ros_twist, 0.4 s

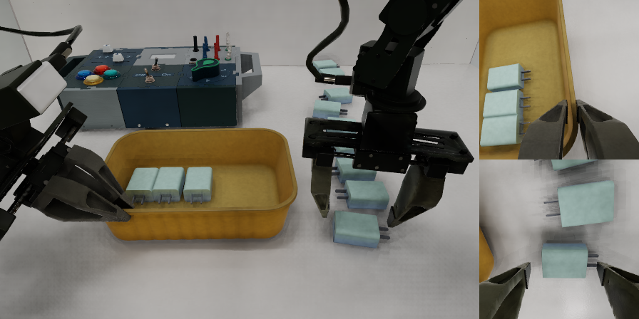R 163 -137 38, 0 0 -100, -18 -98 0, 67. L 144 126 59, 3 -73 -69, -99 9 -13, 7. Camera -101 -9 310, 80 2 -60, 1 -100 -2

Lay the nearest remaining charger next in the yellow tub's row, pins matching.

right_twist: {linear: {x: 0.000, y: 0.001, z: -0.011}, angular: {x: 0.00, y: 0.00, z: 0.00}}
right_gripper: {position: 0.068}
left_twist: {linear: {x: 0.000, y: 0.000, z: 0.000}, angular: {x: 0.00, y: 0.00, z: 0.00}}
left_gripper: {position: 0.000}
